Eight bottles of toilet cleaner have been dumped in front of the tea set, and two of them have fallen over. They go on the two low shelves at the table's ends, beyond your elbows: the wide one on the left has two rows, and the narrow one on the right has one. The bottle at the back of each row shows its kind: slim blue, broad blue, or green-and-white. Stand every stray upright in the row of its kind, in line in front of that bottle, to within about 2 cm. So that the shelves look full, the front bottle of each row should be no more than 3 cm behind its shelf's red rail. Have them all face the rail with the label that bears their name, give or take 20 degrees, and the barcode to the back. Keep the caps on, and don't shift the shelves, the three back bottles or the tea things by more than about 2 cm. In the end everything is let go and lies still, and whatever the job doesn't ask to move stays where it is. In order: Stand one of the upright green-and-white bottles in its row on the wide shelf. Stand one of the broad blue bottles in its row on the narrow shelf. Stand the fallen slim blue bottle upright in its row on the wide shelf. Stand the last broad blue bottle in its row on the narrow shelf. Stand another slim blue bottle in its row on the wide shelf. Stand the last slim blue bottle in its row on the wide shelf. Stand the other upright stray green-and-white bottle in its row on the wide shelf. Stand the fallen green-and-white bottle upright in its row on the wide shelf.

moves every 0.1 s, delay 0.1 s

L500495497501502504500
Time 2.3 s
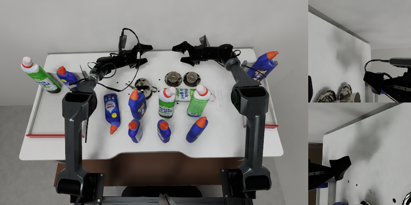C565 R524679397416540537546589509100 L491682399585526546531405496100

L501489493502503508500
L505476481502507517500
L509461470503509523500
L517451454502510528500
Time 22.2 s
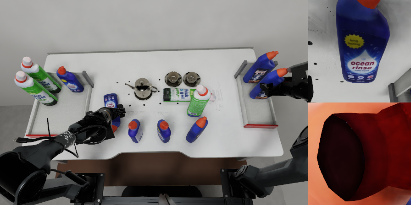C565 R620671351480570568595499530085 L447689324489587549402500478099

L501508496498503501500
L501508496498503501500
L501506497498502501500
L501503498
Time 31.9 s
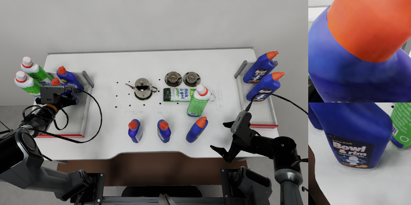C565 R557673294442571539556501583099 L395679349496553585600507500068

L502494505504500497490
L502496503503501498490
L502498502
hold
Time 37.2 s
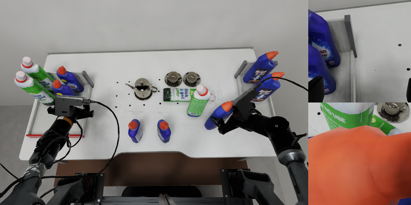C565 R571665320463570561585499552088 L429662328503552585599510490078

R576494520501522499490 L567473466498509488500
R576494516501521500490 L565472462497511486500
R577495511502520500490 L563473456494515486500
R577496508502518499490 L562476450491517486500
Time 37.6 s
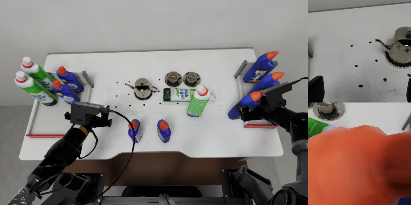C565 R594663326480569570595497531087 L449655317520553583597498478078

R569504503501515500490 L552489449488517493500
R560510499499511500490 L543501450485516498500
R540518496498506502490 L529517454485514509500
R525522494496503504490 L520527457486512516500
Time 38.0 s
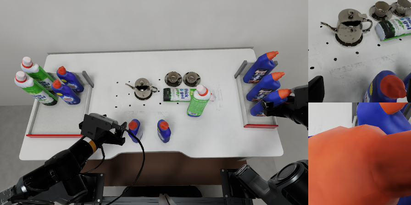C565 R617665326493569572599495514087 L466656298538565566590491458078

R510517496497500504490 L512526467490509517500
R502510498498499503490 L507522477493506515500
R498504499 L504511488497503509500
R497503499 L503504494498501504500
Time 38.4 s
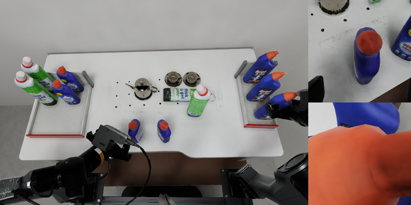C565 R619668325493570571599497513087 L468663291532575559588501452078

R497503499 L503500498
R497503499 L503499499
R497503500 L503499499
R498502500 L503499499
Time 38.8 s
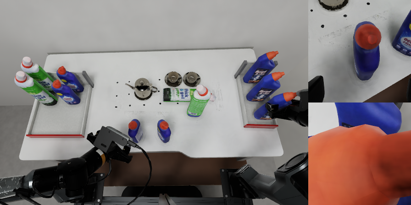C565 R619668325491570570599498514087 L468663291531575558588501452078

L503499499
L502499499
hold
hold
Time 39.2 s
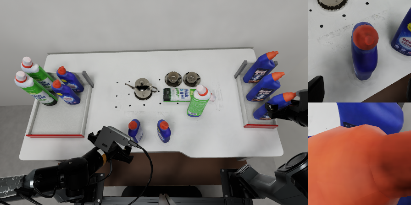C565 R619668325491570570599498514087 L469662291531575558588501452078

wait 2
R500508500 L504507505
R500516500501500501490 L507514510
R500521499 L512525518
R501522499 L514533523501503499500
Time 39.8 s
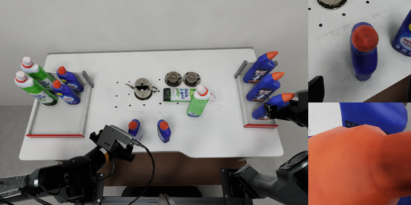C565 R618672326489569571599500516087 L470666293529576557588501453077

R503517499 L515532525502503499500
R503513499 L515528523502503499500
R502508498 L512520517
R501505498 L509516512
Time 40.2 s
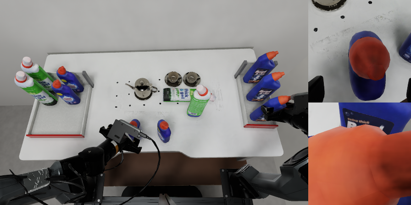C565 R618676326490569571599499515087 L475677301529576558588503452078

R500504498499501500514 L505512507
R499503498499501501513 L503510505
R499503498499501501511 L501506502
R498506496 L500504500
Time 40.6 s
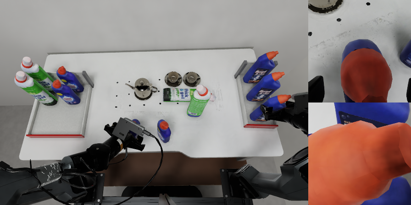C565 R619675327491568573599499514099 L476679303530576558587502451077

R498502490497499500500 L499503499
R498496484497499501500 L499503499
R498488477497499501500 L499503499499501500460
R498482472497499501500 L499503499499501500460
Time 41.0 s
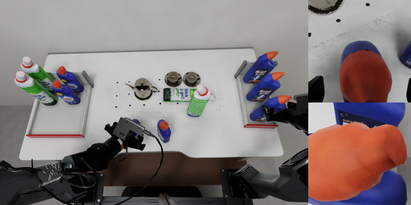C565 R620673323491569572599499513099 L477679304531576558587502451062

R500478470 L499502499500501500460
R501477470 L499502499500501500460
R500482474 L499502499500501500462
R499486479 L499501498500500500462
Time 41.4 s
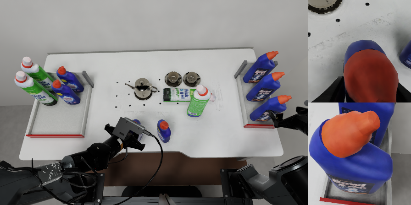C565 R621663314491569572599499513099 L477680304531575558587502451038

R498494487 L500498499500500500463
R498499493 L500494500
R499502496 L499489500
R499503497 L499484500
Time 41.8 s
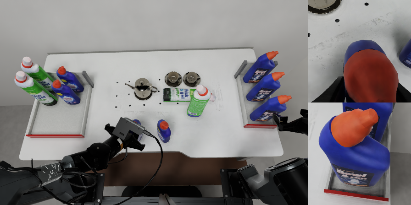C565 R620662312490569572599499514099 L477680303531576557586503449038

R500502497 L500477501
R500503497 L502470503
R500502497 L505464504503500497490
R499502498 L508461504503501495490
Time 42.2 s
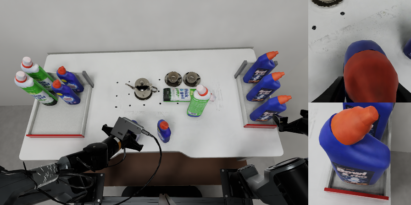C565 R620662311490570571599499514099 L474676302527579556587504452038

R499501499 L509468504503501495490
L508476504503501495490
L507481504503500495490
L507481504503500495490
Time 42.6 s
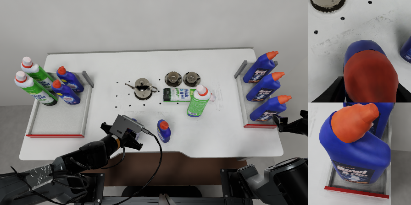C565 R620662311490570571599500514099 L474674302528579555587504451038

L507481505503500495490
L507481505503500495490
L507484504503500496490
L504490503502500497490
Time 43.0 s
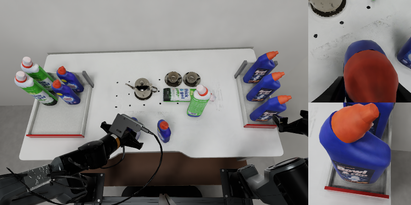C565 R620662311490570571599500514099 L476670303530577557587502451038

L502496501
hold
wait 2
L495499504500496500490
L488500509499491500490
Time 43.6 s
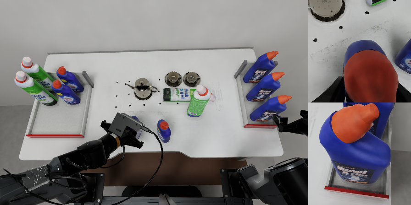C565 R620662311490570571599499514099 L476669303530576557587501452038

L474499517498482501490
L463498524498475501490
L453498527498469501490
L449498527498466501490
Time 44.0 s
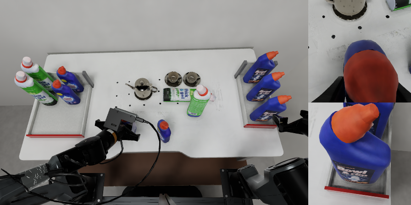C565 R620662311490570571599499514099 L464668311514577562598500478038

L447498526498465502490
L446498524497464502490
L445499521497464502490
L444500519498464502490
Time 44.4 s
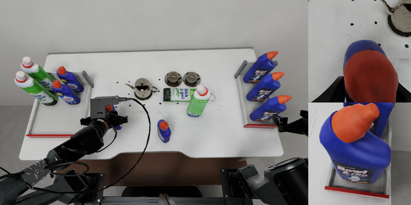C565 R620662311490570571599500514099 L449665317492578562599499514038

L444500517498464503490
L444500515498464503490
L443499513498464504490
L442499511499464504490
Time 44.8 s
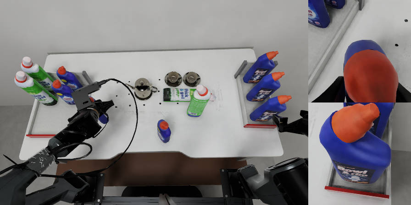C565 R620662311490570571599500514099 L432664323469578554586498551038

L440499509499464505490
L439499507499464505490
L438501506499464506490
L438502504498464506490
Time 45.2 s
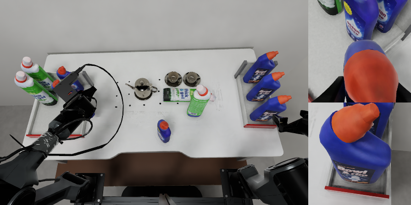C565 R620662311490570571599500514099 L414663327449577538559499581038

L444509503498465504490
L450515501498467502490
L464517498498474500490
L476517496497480499490
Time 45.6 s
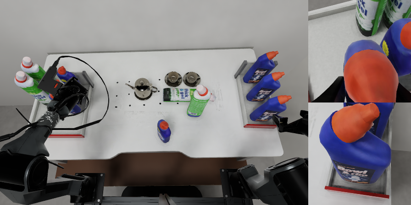C565 R620662311490570571599500514099 L398666329438576519527498596038

L486512494497488500490
L493508493496493500490
L495505492496496501490
L495505492496497501490
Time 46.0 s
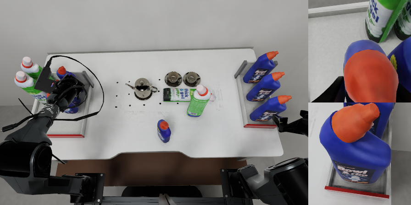C565 R620662311490570571599500514099 L396667330438577515519496598038

L495505491496497502490
L496505491496497502490
L496504492496498501490
L497503494497499501490
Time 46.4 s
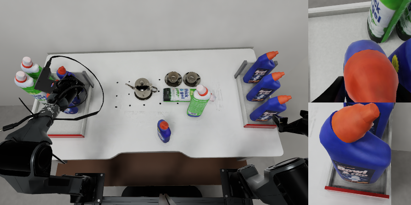C565 R620662311490570571599500514099 L396668329438577513517498598038

L498503496
L499502497
hold
hold
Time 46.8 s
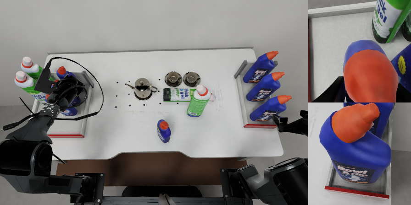C565 R620662311490570571599500514099 L395668328437577511517500599038

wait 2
L499507500500500501490
L499515500500501502490
L499519501
L500519504
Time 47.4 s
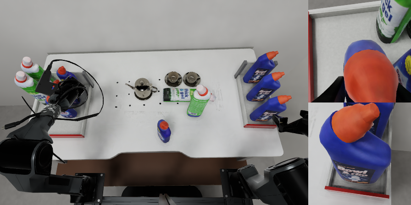C565 R620662311490570571599500514099 L394672326436576509517503599038

L501514505
L502511505503501500490
L501506505
L501503504
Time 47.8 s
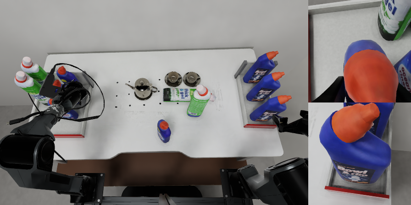C565 R620662311490570571599500514099 L394676327435576510517501599038

L502503504501501499526
L502503504501501499526
L502503503501501499522
L503503503
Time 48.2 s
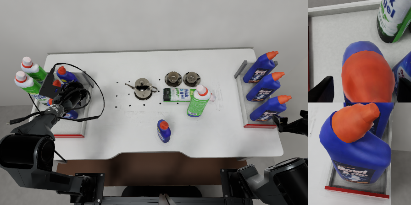C565 R620662311490570571599500514099 L394675327435575511517501598063

L503504502
L502503502
L502503501
L508494498
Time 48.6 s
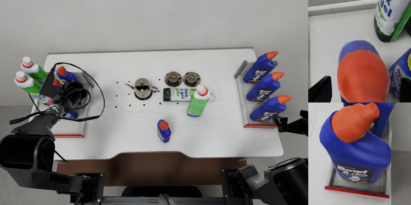C565 R620662311490570571599500514099 L394676328435575512518500598063

L514486496
L526471493500500499500
L534457489501500499500
L543450489503507495537
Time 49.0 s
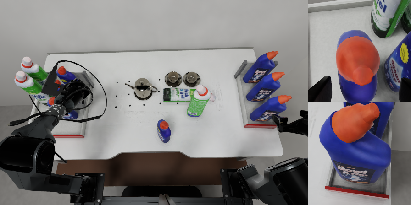C565 R620662311490570571599500514099 L401669328436576513518498598063

L549449488505514490537
L551460488503523488522
L550470487500528487500
L545482486495532490500
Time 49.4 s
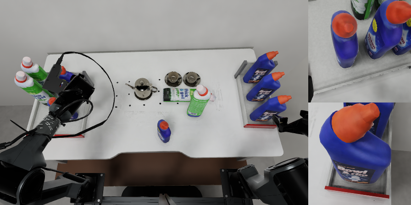C565 R620662311490570571599500514099 L419654325452582531541490591099

L543489487494534491500
L540495487493535493500
L539499488493536494500
L537503487493536495500
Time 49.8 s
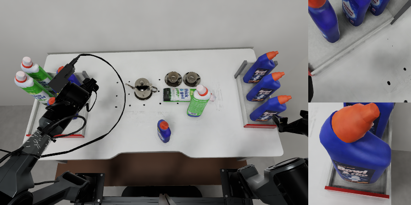C565 R620662311490570571599500514099 L430652322470587538568492573099

L537505487494537496500
L536506487495537497500
L536506487496537497500
L536507487497537497500
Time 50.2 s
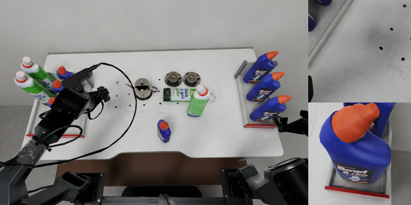C565 R620662311490570571599500514099 L440654319488591539590494542099

L537507487498538497500
L537507487500538497500
L537507488501537496500
L538507488502537496500
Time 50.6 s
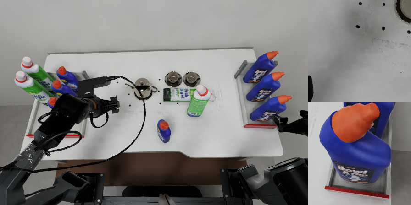C565 R620662311490570571599500514099 L453658315508593537600492498099

L539506488503537496500
L540506487505537495500
L540506487506537495500
L540506486507536494500
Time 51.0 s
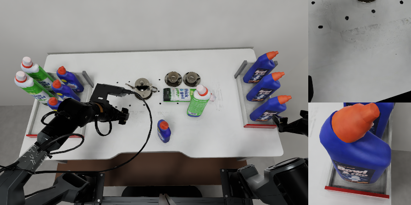C565 R620662311490570571599500514099 L465661312526591533590489458099

L541506486508536494500
L541507485509535494500
L542508485510535494500
L542508484511534494500
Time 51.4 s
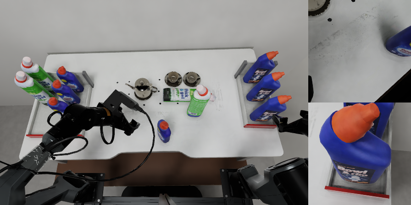C565 R620662311490570571599500514099 L477663308542586528570489429099

L542507483512533493500
L540506483512531493500
L538506483513529493500
L530504486511523494500
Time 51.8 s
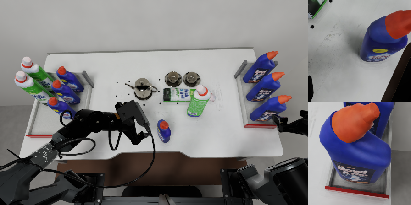C565 R620662311490570571599500514099 L491665302558579520536498407099

L523503489509517495500
L514502494504509497500
L507501496502504498500
L504501498
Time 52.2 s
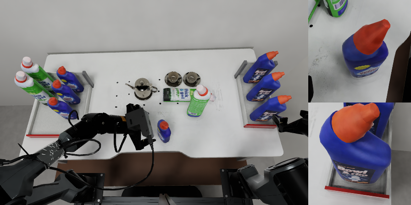C565 R620662311490570571599500514099 L495665301562576518525502403099

L503501498
L503501498
L502501497
L502501498
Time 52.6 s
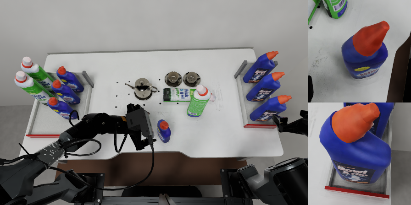C565 R620662311490570571599500514099 L496665300562576518525502403099

hold
hold
hold
hold
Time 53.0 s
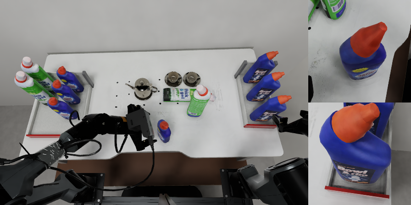C565 R620662311490570571599500514099 L496665300563576518525502403099

L505506501
L510512502
L518522505
L523529507
L525530507500501500500
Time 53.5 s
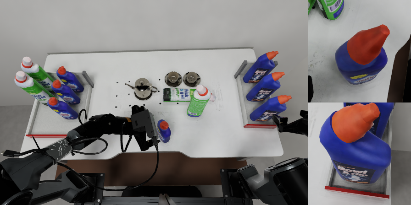C565 R620662311490570571599500514099 L501672301563576517524501403099

L524528507
L520521506
L516514506
L513507505
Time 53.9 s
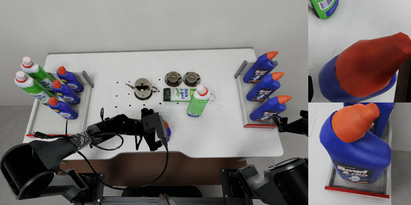C565 R620662311490570571599500514099 L507682302562577516523501403099

L510503505
L507499504
L505497503
L504496502
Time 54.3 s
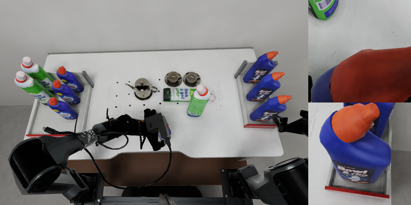C565 R620662311490570571599500514099 L509684303562577516524501403099

L504495502
L503495502501500498460
L503496502501500498460
L502497502501500499460
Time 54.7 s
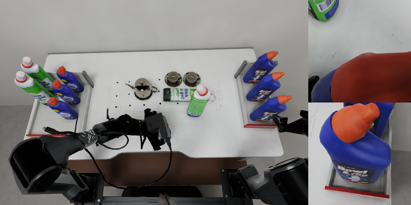C565 R620662311490570571599500514099 L510683303563576517524502403066

L501498501500500500460
L501498501500500500460
L501498501500500500460
L501494501
